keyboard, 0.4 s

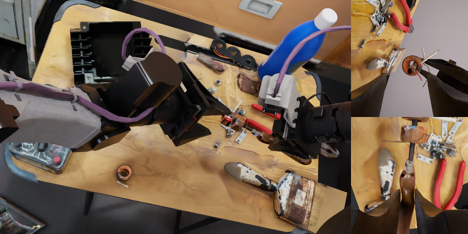R 327 590 220, -48 86 16, 31 -1 95, 19. L 212 590 252, 83 44 33, 33 -88 35, 56. Camera 698, 22 90 38, 97 -24 0

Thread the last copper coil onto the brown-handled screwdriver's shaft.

R> x19 L> a34 r5 s19 i9 e3 j13
